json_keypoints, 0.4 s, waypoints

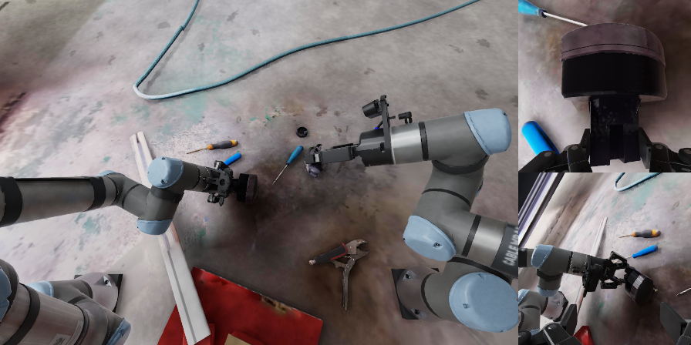R 323 -135 304, 15 81 -57, 45 -56 -69, 88. L 358 101 27, 22 -39 -90, -94 18 -30, 52. Camera 78 -1 785, 39 -1 -92, -2 -100 0
{"right": {"points": [305.4, -232.7, 371.6, 298.5, -105.0, 340.7, 347.3, -165.7, 266.4]}, "left": {"points": [332.1, 146.9, 134.7, 324.3, 107.2, 16.1, 391.8, 94.0, 38.0]}}

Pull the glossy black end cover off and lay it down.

{"right": {"points": [307.3, -223.7, 366.0, 300.2, -96.2, 334.6, 349.6, -157.1, 260.9]}, "left": {"points": [333.2, 145.0, 171.6, 344.3, 101.6, 59.2, 374.1, 96.2, 68.7]}}
